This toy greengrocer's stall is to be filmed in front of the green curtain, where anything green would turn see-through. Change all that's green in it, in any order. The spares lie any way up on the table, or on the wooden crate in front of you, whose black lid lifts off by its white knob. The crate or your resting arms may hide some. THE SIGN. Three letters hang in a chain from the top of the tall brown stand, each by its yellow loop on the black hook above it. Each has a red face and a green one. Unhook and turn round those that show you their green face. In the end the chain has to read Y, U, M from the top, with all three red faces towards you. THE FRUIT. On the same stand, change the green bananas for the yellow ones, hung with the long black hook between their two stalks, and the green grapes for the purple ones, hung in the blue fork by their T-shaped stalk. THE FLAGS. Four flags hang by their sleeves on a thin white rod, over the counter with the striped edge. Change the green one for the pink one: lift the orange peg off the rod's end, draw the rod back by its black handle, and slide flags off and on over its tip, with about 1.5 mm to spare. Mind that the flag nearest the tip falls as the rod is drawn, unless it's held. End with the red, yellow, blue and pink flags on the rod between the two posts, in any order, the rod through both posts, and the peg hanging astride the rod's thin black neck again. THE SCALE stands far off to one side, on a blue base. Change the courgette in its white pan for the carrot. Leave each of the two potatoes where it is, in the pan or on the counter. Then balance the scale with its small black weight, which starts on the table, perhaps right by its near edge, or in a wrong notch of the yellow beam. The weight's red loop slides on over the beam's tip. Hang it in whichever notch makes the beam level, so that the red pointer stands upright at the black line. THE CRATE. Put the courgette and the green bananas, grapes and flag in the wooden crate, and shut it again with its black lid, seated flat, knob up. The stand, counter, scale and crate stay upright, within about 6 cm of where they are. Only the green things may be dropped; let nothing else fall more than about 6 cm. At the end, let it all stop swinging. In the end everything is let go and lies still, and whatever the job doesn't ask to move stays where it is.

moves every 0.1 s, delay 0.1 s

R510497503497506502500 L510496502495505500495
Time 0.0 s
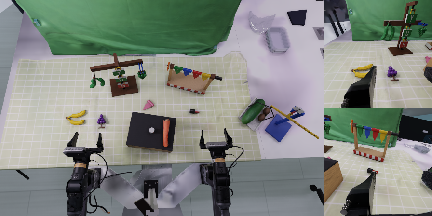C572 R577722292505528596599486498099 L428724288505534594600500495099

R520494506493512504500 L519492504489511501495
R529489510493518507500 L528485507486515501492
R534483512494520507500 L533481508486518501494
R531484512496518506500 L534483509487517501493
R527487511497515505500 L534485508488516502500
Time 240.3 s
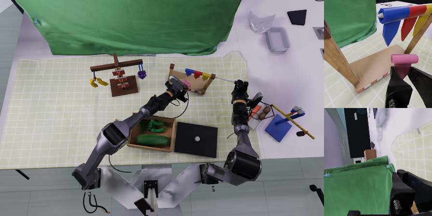C572 R616711351523535591487593467017 L545734357563554556568496427029

L500473515515485487490
L496474514515484489490
L490476513515483491490
L486477512514482492490
L484481509513482494490
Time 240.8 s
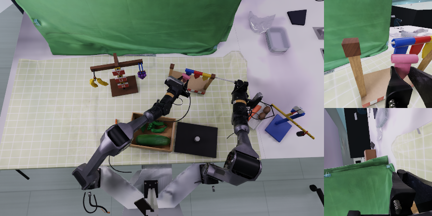C572 R616711351523535591487593467017 L543726363555531578582498443029

L485484505511485496490
L487487502508488497490
L491489501506491498490
L493491499505493498490
L495491498505494499490
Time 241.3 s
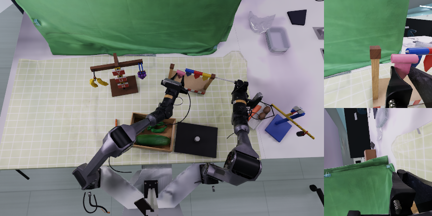C572 R616711351523535591487593467017 L536723365539519590592499461029

L495491498505495499490
L495492498505495499490
L494492498504494499490
L497493497503496499490
L500494497
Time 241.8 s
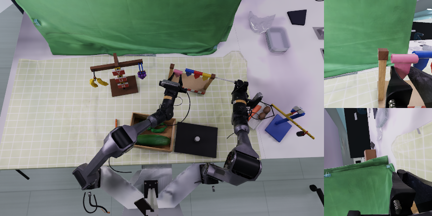C572 R616711351523535591487593467017 L533721365531514594595500469029

L503495497
L504495496
L504495496
L504495496
L503495497
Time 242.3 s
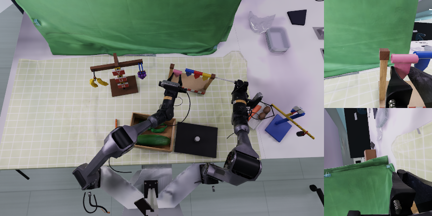C572 R616711351523535591487593467017 L533721365530513595595500470029

L502496499
L501497500
L501497500
L501497500
L501497500
L501497500
L501497500
L501498500
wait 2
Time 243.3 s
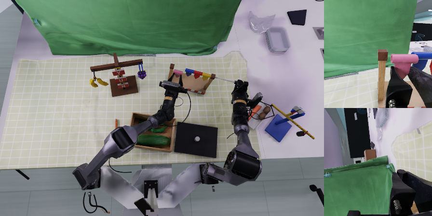C572 R616711351523535591487593467017 L533720365530513595595500470029

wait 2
L500502504
L499504509
L500505512
L500508513
L500509513498499501490
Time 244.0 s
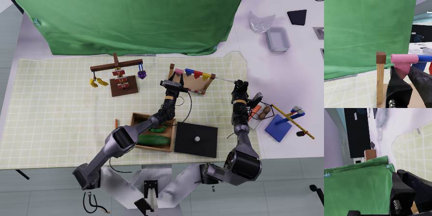C572 R616711351523535591487593467017 L534720366531511595595500469029

L500509512
L499508510
L499508510497500500490
L500507510497500499490
L499507509497500499490
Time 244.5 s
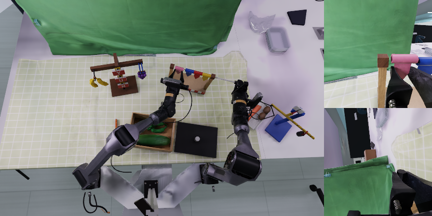C572 R616711351523535591487593467017 L535720369530510595595500470029

L498507507497500500490
L497508505497500500490
L497508504497500500490
L497508504
L498508504
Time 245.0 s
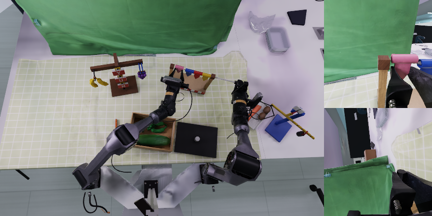C572 R616711351523535591487593467017 L535720371530510595595500470029

L498507503
L499505502
L499502501
hold
hold
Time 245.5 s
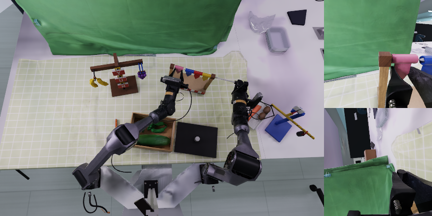C572 R616711351523535591487593467017 L535721371530512594595499469029

hold
hold
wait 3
R499500500 L501500498
R498500500 L503501495
R497500501 L502501496
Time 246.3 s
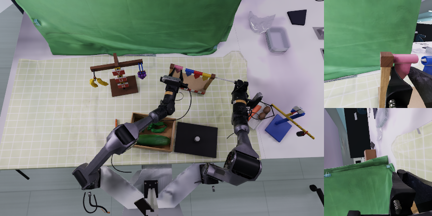C572 R615711351523535591487594467017 L534721372530512595595499470029

R496500501 L502501496
R497500500 L502501496
L502501496
L502501496
L501500497
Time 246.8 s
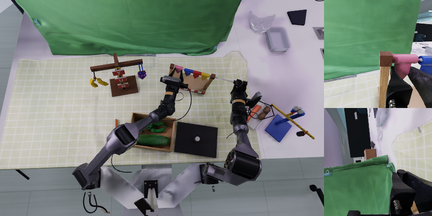C572 R614711351523535591487594467017 L535722371530513594595499470029

hold
hold
hold
hold
hold
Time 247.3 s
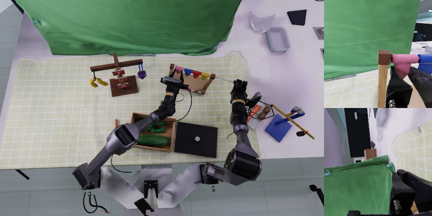C572 R614711351523535591487594467017 L535722371530513595595499470029

hold
R499500500
R498500500
R497500501
R496500501
R497500501
hold
